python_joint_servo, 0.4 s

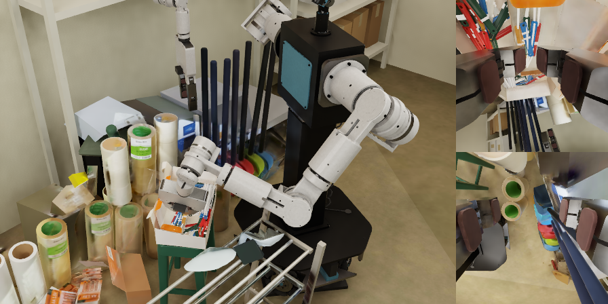R joints 45 47 -45 -97 122 78 38, 352 -445 661, -2 0 -100, -2 -100 0, 101. L joints -129 -87 125 -82 -58 91 -103, 536 59 520, -9 -61 -78, 85 -45 26, 27. Camera 862 1478 1755, -28 -78 -56, -94 34 0
right.servo_j([0.791, 0.828, -0.784, -1.698, 2.121, 1.365, 0.657])
right.gripper.move(0.101)
left.servo_j([-2.245, -1.513, 2.175, -1.436, -1.012, 1.586, -1.790])
left.gripper.move(0.027)

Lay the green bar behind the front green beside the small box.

left.gripper.move(0.039)
